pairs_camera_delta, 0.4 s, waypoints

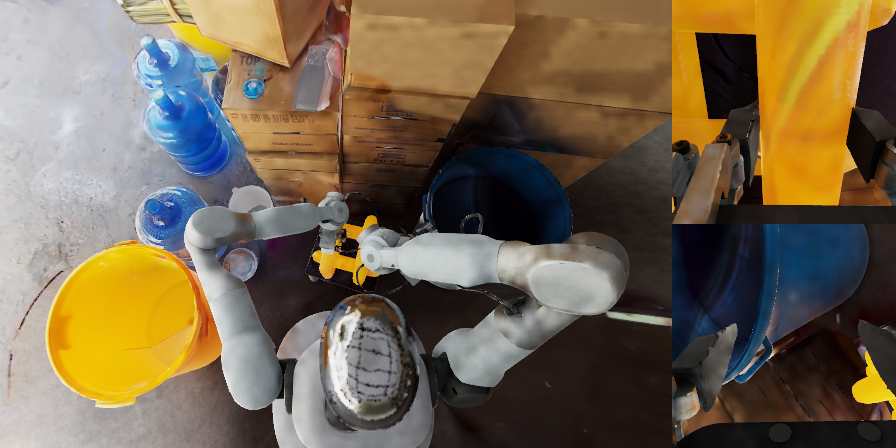R 253 56 1006, 51 -1 86, -62 68 38, 76. L -9 61 1304, 1 30 95, -97 -22 8, 46. Camera 1565, -1 -31 -95

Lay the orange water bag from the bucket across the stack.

R: position x=+0 y=+0 z=+0 rotation rx=+0.1 ry=+0.0 rz=+0.1 grip=+1 | L: position x=+0 y=+2 z=+5 rotation rx=-0.2 ry=+0.1 rz=-0.1 grip=-46
